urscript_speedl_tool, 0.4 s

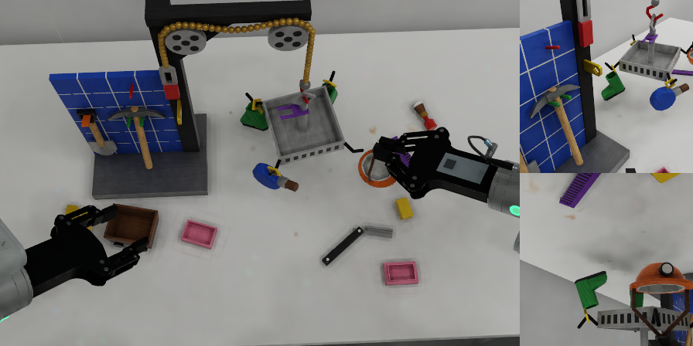R 153 645 309, -79 38 49, -51 4 -86, 9. L -163 652 206, 59 59 56, 69 -1 -72, 49. Camera 794, 0 92 40, 100 0 0

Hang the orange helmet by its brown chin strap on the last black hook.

speedl(in_tool([-0.002, 0.004, 0.002, 0.00, 0.01, -0.01]), a=5) # right
rq_move(255) # right
speedl(in_tool([0.000, 0.000, 0.000, 0.00, 0.00, 0.00]), a=5) # left
rq_move(54) # left
